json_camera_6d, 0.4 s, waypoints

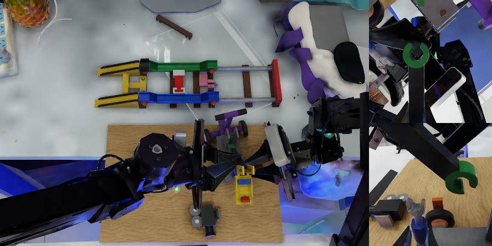R 117 94 803, -97 25 7, -19 -87 45, 11. L 92 67 732, 90 -13 42, 1 -95 -31, 12. Camera 855, 1 -37 -93
{"right": {"position": [0.117, 0.094, 0.803], "rotation": [-0.176, -0.424, -0.888, -0.193, -0.870, 0.453], "gripper": 0.011}, "left": {"position": [0.092, 0.067, 0.732], "rotation": [-0.438, -0.286, 0.853, 0.012, -0.950, -0.312], "gripper": 0.012}}

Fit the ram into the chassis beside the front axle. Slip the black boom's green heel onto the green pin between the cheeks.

{"right": {"position": [0.117, 0.091, 0.800], "rotation": [-0.167, -0.434, -0.886, -0.187, -0.868, 0.460], "gripper": 0.000}, "left": {"position": [0.103, 0.054, 0.731], "rotation": [-0.432, -0.164, 0.887, -0.122, -0.964, -0.237], "gripper": 0.000}}
